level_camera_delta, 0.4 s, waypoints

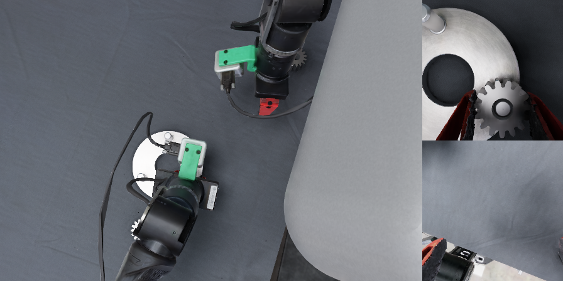R 93 663 230, -9 98 -20, 4 21 98, 90. L -39 752 84, 8 92 39, 98 0 -21, 42. Camera 779, 0 98 21, 100 0 0

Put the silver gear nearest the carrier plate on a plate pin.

R500500500500500500499 L501501501501499501488
